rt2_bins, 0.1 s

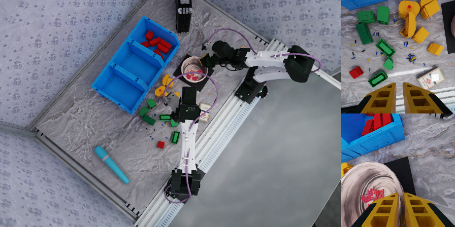R 273 -238 65, 67 18 -72, -7 -95 -31, 6. L 189 80 180, 26 -5 -96, -14 -99 2, 8. Camera 87 285 1290, 11 -16 -98, -79 -61 1

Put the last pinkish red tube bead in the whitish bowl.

0 128 128 128 128 128 128 250 128 128 128 128 127 128 233
